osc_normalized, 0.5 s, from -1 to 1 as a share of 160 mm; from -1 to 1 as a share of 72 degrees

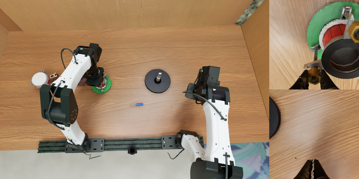R 223 -304 174, 31 -10 -95, -34 -94 -1, 0. L 315 175 101, -14 -1 -99, 97 -20 -14, 16. Camera 4 -19 907, 32 0 -95, -3 -100 -1

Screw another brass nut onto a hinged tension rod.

[0.000, 0.000, 0.000, 0.000, 0.000, 0.000, 1.00, 0.005, 0.000, -0.008, -0.091, -0.007, -0.632, 1.00]
